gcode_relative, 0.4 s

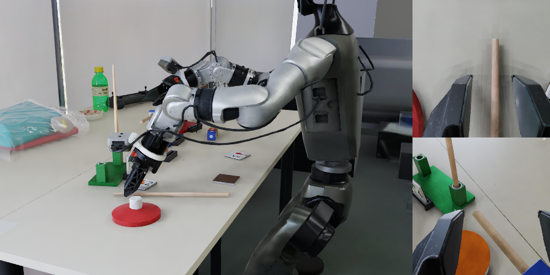R 422 49 139, 53 77 -35, 83 -56 3, 52. L 330 341 16, 47 17 -87, 34 -94 0, 28. Camera -159 1178 400, 34 -90 -27, -93 -35 0

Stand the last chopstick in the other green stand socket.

T1 G91 G1 X0.0 Y0.0 Z0.0 A0.0 B0.0 C0.0 S52.9
T2 G91 G1 X2.0 Y0.9 Z-3.5 A0.0 B0.0 C0.0 S28.8
